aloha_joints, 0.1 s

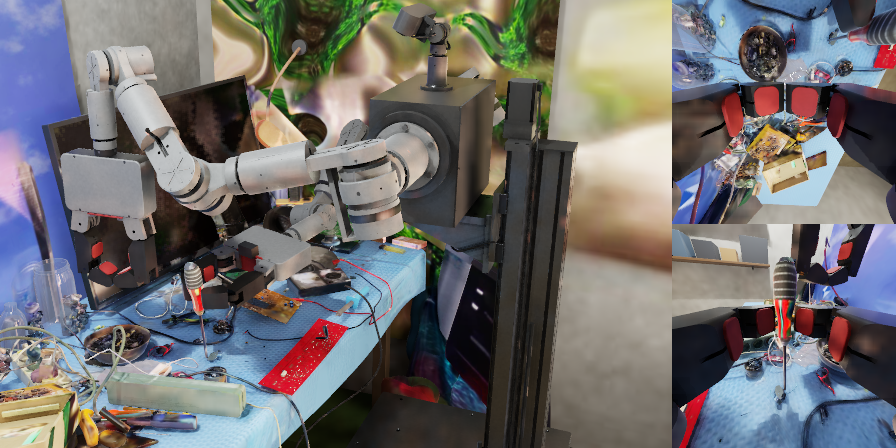R joints -37 100 146 55 -94 -35 -16, 408 323 164, 27 96 -11, 96 -27 4, 3. L joints -165 -82 124 -61 -43 124 57, 525 410 191, 0 0 -100, -100 0 0, 0. Camera -420 1593 866, 35 -87 -34, -93 -37 0
[-2.884, -1.433, 2.160, -1.066, -0.755, 2.167, 0.994, 0.00, -0.646, 1.737, 2.540, 0.963, -1.643, -0.609, -0.277, 0.03]

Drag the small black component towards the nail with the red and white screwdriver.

[-2.884, -1.433, 2.160, -1.066, -0.755, 2.167, 0.994, 0.00, -0.647, 1.729, 2.539, 0.979, -1.631, -0.612, -0.297, 0.00]
